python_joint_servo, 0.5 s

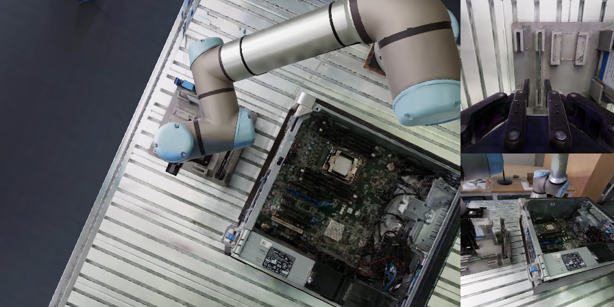R joints 36 -67 99 -123 -91 37, 460 -406 96, 0 -1 -100, -100 0 0, 22. Camera 481 -278 1494, -4 -2 -100, -40 92 0
arm.servo_j([0.632, -1.167, 1.733, -2.152, -1.582, 0.645])
arm.gripper.move(0.022)

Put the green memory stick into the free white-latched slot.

arm.servo_j([0.629, -1.145, 1.744, -2.182, -1.582, 0.643])
